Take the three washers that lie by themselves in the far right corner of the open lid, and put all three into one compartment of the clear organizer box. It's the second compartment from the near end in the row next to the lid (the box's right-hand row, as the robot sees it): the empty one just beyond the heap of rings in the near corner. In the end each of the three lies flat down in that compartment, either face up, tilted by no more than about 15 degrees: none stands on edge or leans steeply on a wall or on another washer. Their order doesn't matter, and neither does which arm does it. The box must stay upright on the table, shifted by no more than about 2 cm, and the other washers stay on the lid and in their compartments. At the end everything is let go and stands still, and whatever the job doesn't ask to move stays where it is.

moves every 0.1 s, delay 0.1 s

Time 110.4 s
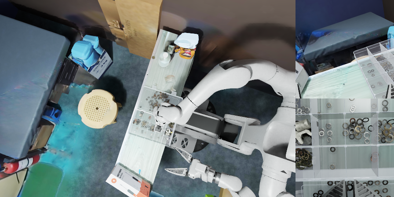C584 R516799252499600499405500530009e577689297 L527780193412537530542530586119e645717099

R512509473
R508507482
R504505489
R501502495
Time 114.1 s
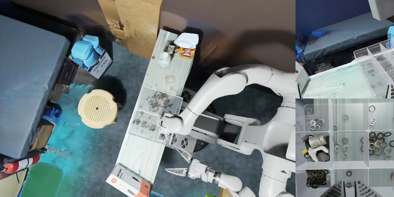C584 R521805243500600501404500530014e575695291 L527780193412537530542530586119e645717099

R500466503
R500472504
R501482501
R501487499
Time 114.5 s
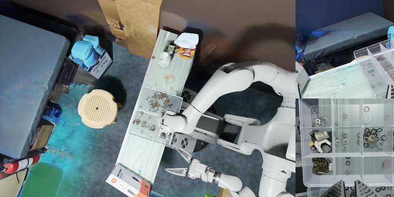C584 R522794245500600501404500530014e576687293 L527780193412537530542530586119e645717099

R501492497e502489500
R500495496e502491499
R497497497
R498497497
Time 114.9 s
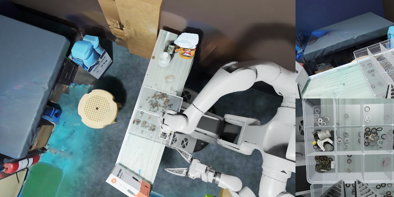C584 R522791245501600500405500530014e577684293 L527780193412537530542530586119e645717099

R498497498
R498497498
R499499498
hold
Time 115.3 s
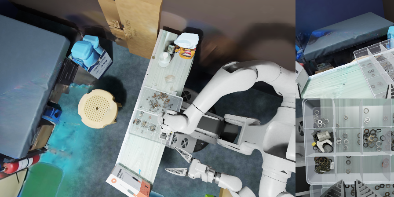C584 R522791245500600500405500530014e577683293 L527780193412537530542530586119e645717099

hold
hold
hold
hold
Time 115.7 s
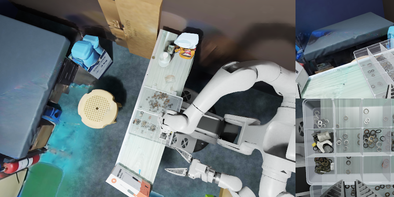C584 R522791245500600500405500530014e577683293 L527780193412537530542530586119e645717099

hold
hold
hold
hold
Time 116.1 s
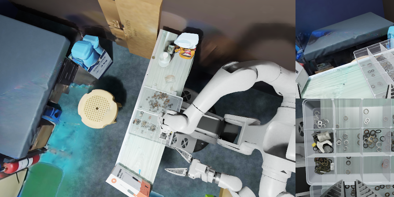C584 R522791244500600500405500530014e577683293 L527780193412537530542530586119e645717099

hold
hold
hold
hold
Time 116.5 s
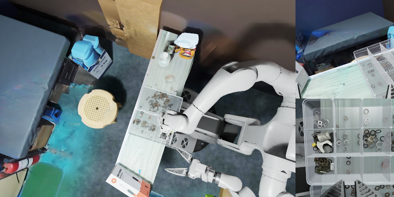C584 R522791244500600500405500530014e577683293 L527780193412537530542530586119e645717099

done
